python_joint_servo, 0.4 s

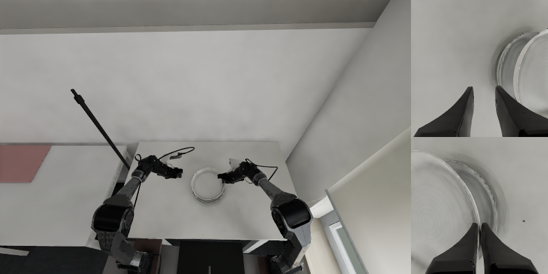R joints 22 107 -72 29 44 -2, 359 -82 83, 16 40 -90, 10 -92 -39, 2. L joints -6 100 -71 -31 54 12, 368 173 118, 19 -40 -90, -9 -92 39, 22. Camera -41 -6 921, 65 3 -76, 3 -100 -2
right.servo_j([0.375, 1.873, -1.250, 0.501, 0.768, -0.032])
right.gripper.move(0.002)
left.servo_j([-0.102, 1.744, -1.234, -0.536, 0.947, 0.209])
left.gripper.move(0.022)

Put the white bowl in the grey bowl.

right.servo_j([0.360, 1.906, -1.159, 0.621, 0.642, -0.179])
right.gripper.move(0.000)
